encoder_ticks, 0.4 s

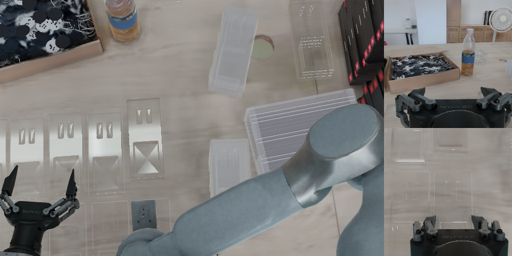R joints 6 81 -88 109 145 22 73, 286 41 19, 24 0 -97, 0 -100 0, 65. L joints 110 -73 -34 -128 -16 14 -1, 413 220 171, 94 -15 -30, -15 -99 2, 102. Camera 89 -21 1276, 32 -2 -95, -8 -100 0
2112,2974,1043,3293,3694,2296,2874,65,3302,1213,1657,588,1860,2208,2040,102

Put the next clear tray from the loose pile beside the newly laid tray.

2112,2974,1043,3292,3694,2297,2874,79,3302,1213,1657,588,1860,2208,2040,102
